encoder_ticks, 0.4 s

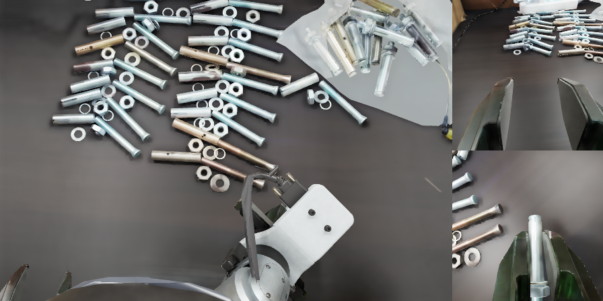R joints -25 -13 49 -15 65 -9 -84, 253 -65 32, 64 -21 -74, -59 -75 -30, 10. L joints 52 11 -5 -45 -5 -7 -6, 157 155 104, 95 -9 -29, -10 -99 -2, 35. Camera 85 -19 759, 31 3 -95, 9 -100 0
1766,1904,2604,1878,2792,1945,1096,10,2643,2178,1986,1538,1990,1973,1978,35

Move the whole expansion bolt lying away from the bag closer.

1797,1955,2581,1933,2742,1936,1128,0,2643,2178,1986,1538,1990,1973,1978,34
